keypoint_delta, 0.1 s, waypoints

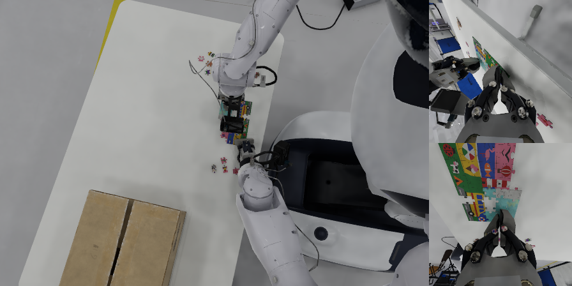R 52 955 360, 3 100 1, -99 3 13, 0. L 90 957 237, -6 64 77, 5 77 -64, 0. Camera 968, 0 97 23, 100 0 0

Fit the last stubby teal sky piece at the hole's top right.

R500493501523500498474500505 L501503497501503497501504498
